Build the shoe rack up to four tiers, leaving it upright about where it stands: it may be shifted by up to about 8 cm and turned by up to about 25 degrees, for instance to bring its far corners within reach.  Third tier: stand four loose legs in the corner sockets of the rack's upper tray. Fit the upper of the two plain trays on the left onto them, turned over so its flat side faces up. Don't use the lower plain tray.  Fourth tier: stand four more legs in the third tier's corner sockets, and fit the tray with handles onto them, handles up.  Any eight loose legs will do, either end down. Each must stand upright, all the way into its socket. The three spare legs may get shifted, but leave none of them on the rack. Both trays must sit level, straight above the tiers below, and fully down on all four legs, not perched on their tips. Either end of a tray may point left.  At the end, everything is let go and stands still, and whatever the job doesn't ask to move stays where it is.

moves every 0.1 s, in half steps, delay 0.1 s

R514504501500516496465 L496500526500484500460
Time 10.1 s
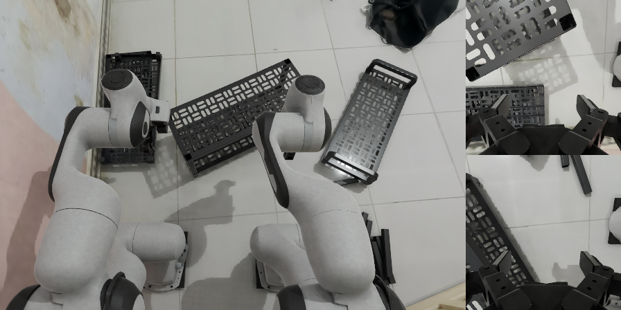C569 R546724344500600495502495400085e549636230 L436720346500600500502500400085e439636228

R528506502499530492465 L492502553500470500460
R542510502499544490468 L488504577498456500460
R550514504499550486477 L488510591496450500460
R552516504497552486486 L488514601494448499467
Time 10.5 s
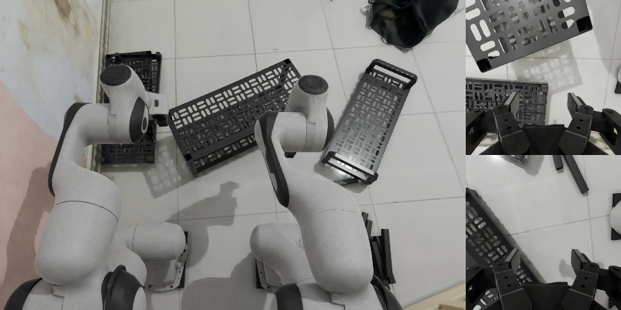C569 R551724345501600495485495401056e547636230 L434719353499600503518503402054e440634234

R550518502497552484494 L491516603494446497476
R550520500495552484500 L491516605496446496486
R548520500495552484500 L491516605496446496495
R548520500493552487500 L491514603496446496500
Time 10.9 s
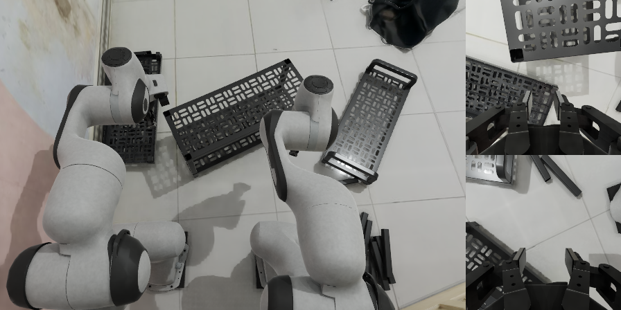C569 R558727344506600493460496409050e543635233 L432720367498600502543503410030e441630248

R548518500493554487500 L489514603496446496500
R550518500493554487500 L489514603496444496500
R550518500491554487500 L487514603496444496500
R548518500491552487500 L487516605496446496500
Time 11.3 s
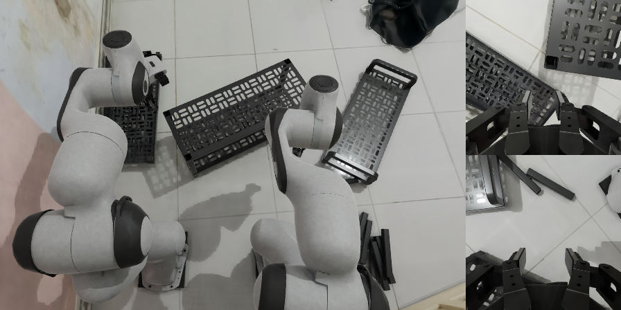C569 R565729344508599488436496423050e540633237 L430721379498600501565502424030e440628262

R548518498489552489500 L485516606498446496500
R548518496487552489500 L485516604498446496500
R548518494487554489500 L483516604498446496500
R546518492485554491500 L481516604496446498500
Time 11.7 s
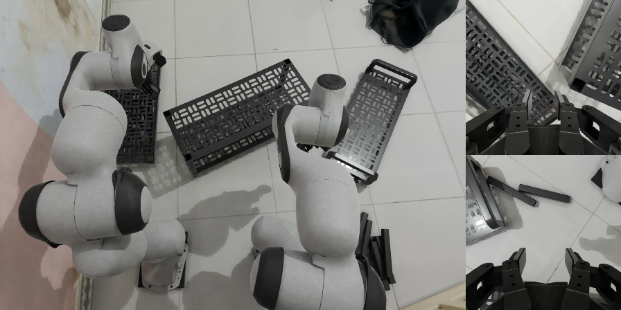C569 R572732343509598483418497442050e539631243 L427722393499600502583502444030e438629275

R543518488483554491500 L479516604496446498500
R543516486481552494500 L476518602496446498500
R543516486481552494500 L474518598494446499500
R543516486481552494500 L472516597494446500500
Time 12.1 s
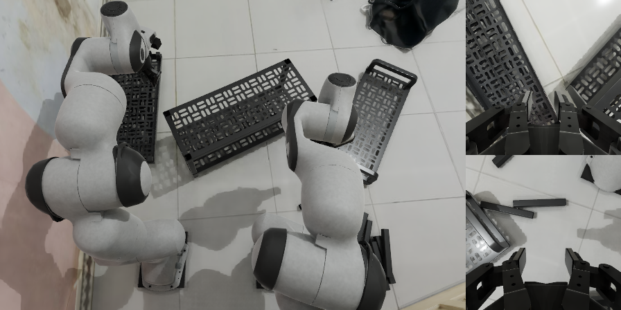C569 R578735342506597476406497466050e540630250 L424723406500600503595501468030e436632288

R543516486481554494500 L468516599492446501500
R541516485482550496500 L464516601492450501500
R537514485482546498500 L462518603492454501500
R531512487484538499500 L466520593494462502500
